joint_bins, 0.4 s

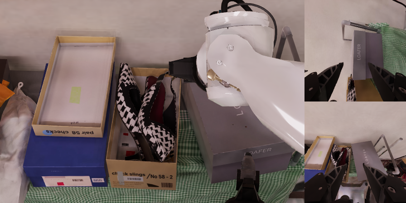R joints 40 -67 -20 -75 173 39 -67, 574 -77 296, 56 -1 -83, -1 -100 0, 48. L joints -40 -119 48 -100 -124 23 66, 482 -157 122, 96 -17 -24, -25 -7 -97, 65. Camera 90 22 908, 58 0 -82, 0 -100 0

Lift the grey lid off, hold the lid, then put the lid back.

127 128 131 128 128 128 126 131 144 132 123 141 137 142 132 185
